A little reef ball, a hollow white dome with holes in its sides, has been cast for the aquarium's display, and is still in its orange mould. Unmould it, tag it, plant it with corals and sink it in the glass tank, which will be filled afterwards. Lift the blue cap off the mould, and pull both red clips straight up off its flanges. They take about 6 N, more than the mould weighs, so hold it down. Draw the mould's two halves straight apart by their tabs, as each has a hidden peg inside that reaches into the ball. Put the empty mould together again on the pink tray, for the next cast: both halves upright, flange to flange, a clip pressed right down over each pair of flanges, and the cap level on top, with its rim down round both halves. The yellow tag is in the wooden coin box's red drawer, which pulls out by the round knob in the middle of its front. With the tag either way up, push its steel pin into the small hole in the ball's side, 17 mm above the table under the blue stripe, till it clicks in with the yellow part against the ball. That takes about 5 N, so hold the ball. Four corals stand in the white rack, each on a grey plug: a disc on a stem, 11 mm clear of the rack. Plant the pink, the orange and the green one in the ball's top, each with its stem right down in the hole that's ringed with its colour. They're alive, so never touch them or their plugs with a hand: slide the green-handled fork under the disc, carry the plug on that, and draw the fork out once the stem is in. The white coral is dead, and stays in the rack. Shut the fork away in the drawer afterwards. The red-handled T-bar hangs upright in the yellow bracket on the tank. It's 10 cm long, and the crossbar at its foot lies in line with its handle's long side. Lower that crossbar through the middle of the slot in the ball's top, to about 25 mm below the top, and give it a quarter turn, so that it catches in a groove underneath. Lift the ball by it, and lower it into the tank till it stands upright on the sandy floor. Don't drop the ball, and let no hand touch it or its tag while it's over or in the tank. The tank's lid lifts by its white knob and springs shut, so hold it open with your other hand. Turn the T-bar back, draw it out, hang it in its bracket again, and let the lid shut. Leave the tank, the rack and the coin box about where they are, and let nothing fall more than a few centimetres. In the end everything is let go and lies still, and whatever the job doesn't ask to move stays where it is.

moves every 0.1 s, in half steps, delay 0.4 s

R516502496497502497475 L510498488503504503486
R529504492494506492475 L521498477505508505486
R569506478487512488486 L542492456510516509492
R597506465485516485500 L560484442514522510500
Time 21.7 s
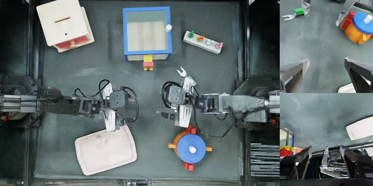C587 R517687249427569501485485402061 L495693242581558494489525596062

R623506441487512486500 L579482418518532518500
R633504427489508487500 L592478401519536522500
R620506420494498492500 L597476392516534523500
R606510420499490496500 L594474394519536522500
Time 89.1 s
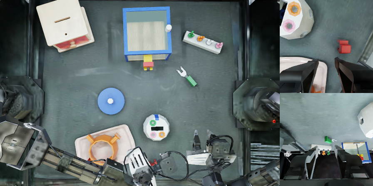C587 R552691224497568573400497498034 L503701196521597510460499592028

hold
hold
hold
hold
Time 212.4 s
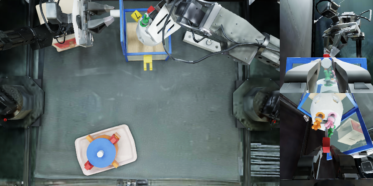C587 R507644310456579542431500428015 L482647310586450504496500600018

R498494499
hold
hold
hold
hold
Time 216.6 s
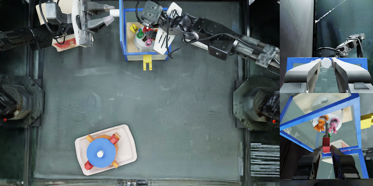C587 R506682310442578523466503406015 L482647310586450505494500600018

R505506489488418499490
R508504488488416499490
R510502486488414499490
R510500486490428497490
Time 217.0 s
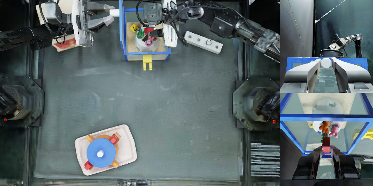C587 R507682310440580501502503400015 L482647310586450505494500600018

R510502486490440497490
R507502490492466498490
R507502491492486498490
R506500493494496498490
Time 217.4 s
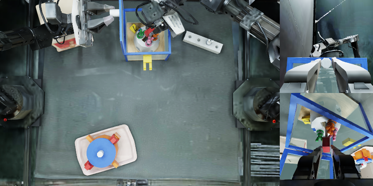C587 R508683310451580467557501418015 L482647310586450505494500600018

R506502493
R506500493
R506502493
R505502495
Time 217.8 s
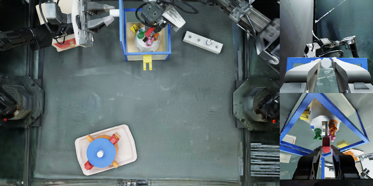C587 R508683310459580457572499430015 L482647310586450505494500600018

R503500497
hold
hold
hold
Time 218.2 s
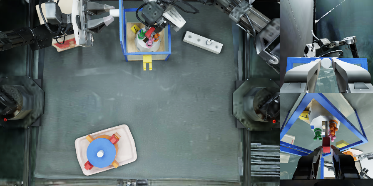C587 R508683310460580456572499431015 L482647310586450505494500600018

R499500498
R497500497498502499490
R497496497498504499490
R495496496
R494496498500504500490
R492494498499504502490
R492496498
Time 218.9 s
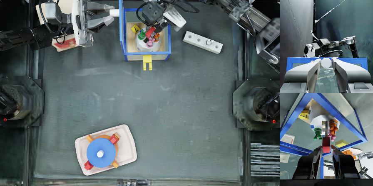C587 R508683310459579455572498431015 L482647310586450505494500600018

R495496496
R497494497
R497492497
R497486497504502501490
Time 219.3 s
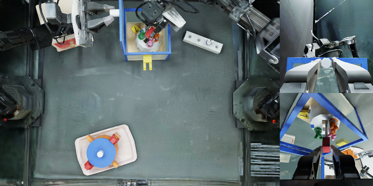C587 R508682309458579455571497429015 L482647310586450505494500600018

R497480497
R499474496505500504490
R499470496505500504490
R497472495505500504490
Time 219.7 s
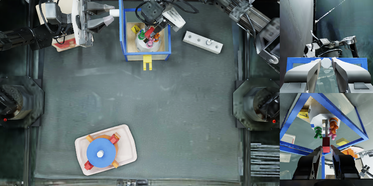C587 R508682309458579455570497429015 L482647310586450505494500600018

R497478495
R499480498
R497486495
R497486495
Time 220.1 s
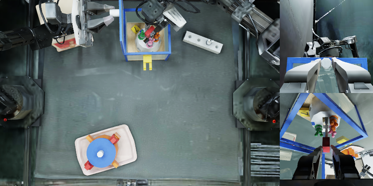C587 R508680309457579456570498428015 L482647310586450505494500600018

R497486497
R499486498
R499490498
R497494497
hold
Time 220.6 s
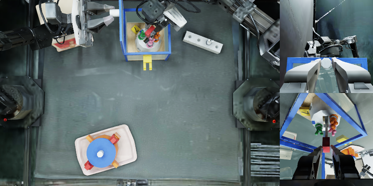C587 R508679309457579456570499428015 L482647310586450505494500600018

hold
hold
hold
R501492498501500502490
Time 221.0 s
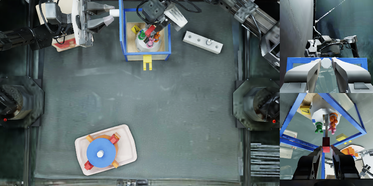C587 R508677309456579457570499428015 L482647310586450505494500600018

R502486501
R501478496503500505490
R501476496
R502468494503500505490
R504462495505500505490
R504458495505500505490
R504458495505500505490
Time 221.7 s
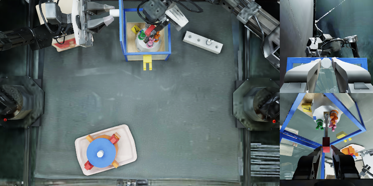C587 R508674309455579459570502428015 L482647310586450505494500600018

R502446499
R500434500503500503490
R498442485501510502490
R496462472499520502490
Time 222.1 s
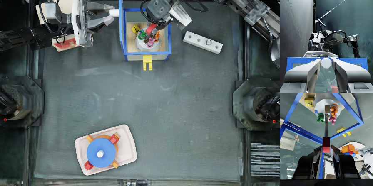C587 R508668308453579461570506428015 L482647310586450505494500600018

R491484435496540499490
R493504409491556495490
R492512388491568495490
R494516382491570495490
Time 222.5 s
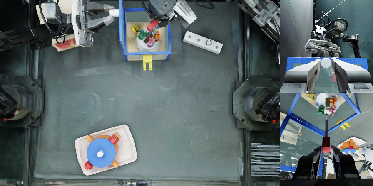C587 R509659307451579463568508427015 L482647310586450505494500600018

R496528397493562496490
R498536412495554495490
R500560450497536495490
R500580477501520496490
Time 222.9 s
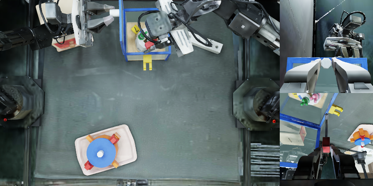C587 R507655289440578480535502406015 L482647310586450505494500600018

R499596502501510496490
R500600508501506496490
R499606510
R500608508
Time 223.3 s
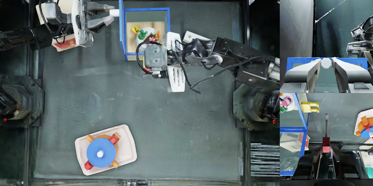C587 R506658273437577493507497400015 L482647310586450505494500600018

R501598511
R503588513
R503562518
R503542526499504496490
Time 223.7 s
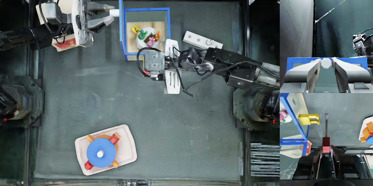C587 R506671273437577497502498400015 L482647310586450505494500600018

R504530530499504496490
R504526528500504494490
R503524526
R501520527
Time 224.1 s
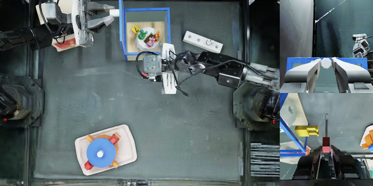C587 R505683274437577496503498400015 L482647310586450505494500600018

R499516533
R498514537
R497514534
R497516532
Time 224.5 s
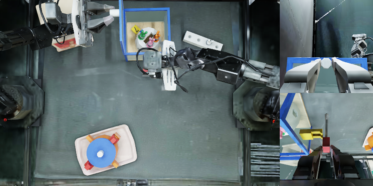C587 R506685276438578497502497400015 L482647310586450505494500600018

R497516524
R497514518
R498518514
R499524512
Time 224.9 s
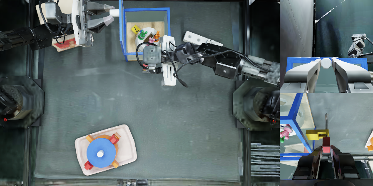C587 R506685280438578497502498400015 L482647310586450505494500600018

R499528510
R502532509
R504530507
R502528507
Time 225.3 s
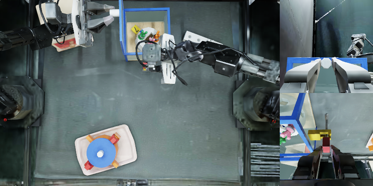C587 R506685281438578497502497400015 L482647310586450505494500600018

R504526507
R502522507
R505524505
R504524507
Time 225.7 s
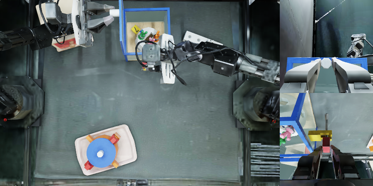C587 R505686282437578497502498400015 L482647310586450505494500600018

R505518505
R503510503
R503506503
R503502503
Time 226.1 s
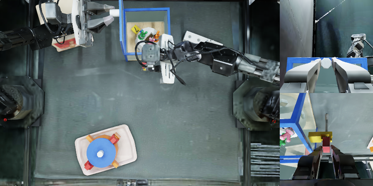C587 R505688282438578497502498400015 L482647310586450505494500600018

R503502503
R501502502
R501502502
R501502502
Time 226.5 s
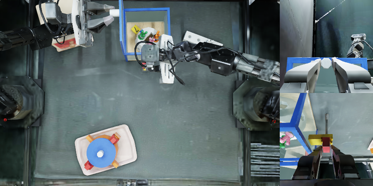C587 R505689282438579497502498400015 L482647310586450505494500600018

R503502503
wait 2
R501502502500500500515
R501502502500500500515
R502502501500500500512
R497496495
R496498493
R496496493
R497496495
R497484495
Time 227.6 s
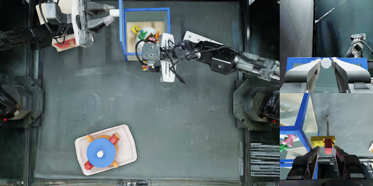C587 R506690283439579498501498400028 L482647310586450505494500600018

R497474495
R504454493
R509438496
R536440491 L515498500499502510490
R561452488 L527494499498502520490
R590464484 L551496502496500536490
R607474482 L566496500495502546490
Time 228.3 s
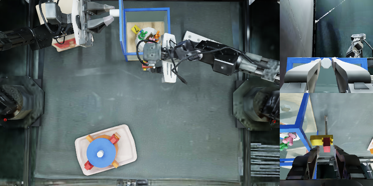C587 R507688282440580497501497400029 L482647310586450505494500600018

R614476480 L573502500496502553490
R614478478 L575506500496500553490
R614478478 L573512500496500553490
R614482478 L571516499498500551490
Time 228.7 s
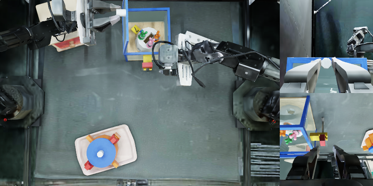C587 R517679279439579497502498400029 L486647310591460505495500600018

R608482478498500499500 L569524499498500551490
R602484479 L567528498498500551490
R575492484 L563530499499500548490
R553498488 L558532500500500544490
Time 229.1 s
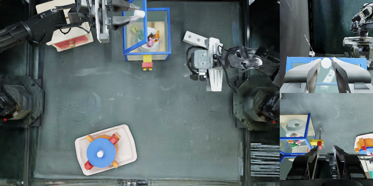C587 R540674275438578498502499400029 L500651310600497504496501600018

R525500492 L554532499501502542490
R509502496 L551538498501502542490
R501506498 L549542497502502544490
R498504499 L548548499502502546490
